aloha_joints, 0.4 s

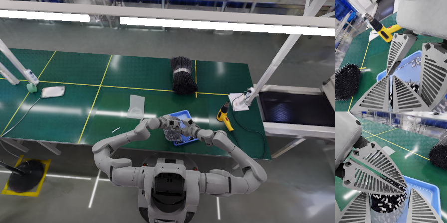R joints -59 -62 -17 -143 83 -56 -21, 473 -33 205, 56 55 -62, 70 -71 0, 94. L joints 38 49 45 -144 3 60 -44, 494 -40 221, 48 -57 -66, -84 -7 -54, 7. Camera -175 7 1374, 55 3 -84, 8 -100 1
[0.657, 0.861, 0.787, -2.519, 0.061, 1.054, -0.775, 0.05, -1.021, -1.078, -0.302, -2.500, 1.449, -0.984, -0.366, 0.78]

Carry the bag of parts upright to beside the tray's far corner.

[0.517, 0.704, 0.912, -2.352, 0.108, 1.065, -0.782, 0.00, -1.029, -1.162, -0.260, -2.386, 1.341, -0.915, -0.146, 0.72]
